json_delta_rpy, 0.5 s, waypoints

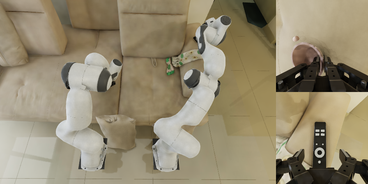R 829 -599 253, 47 -3 -88, 36 -91 22, 75. L 487 217 15, -8 38 -92, 19 -90 -39, 8. Camera -184 -37 1194, 47 -1 -88, 0 -100 2

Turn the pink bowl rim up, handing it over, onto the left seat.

{"right": {"position": {"x": -1.3, "y": 0.6, "z": 1.2}, "rotation": {"roll": 0.0, "pitch": 0.2, "yaw": 0.0}}, "left": {"position": {"x": -2.8, "y": 0.4, "z": 0.7}, "rotation": {"roll": -0.1, "pitch": 0.1, "yaw": 0.0}, "grip": 0.00}}
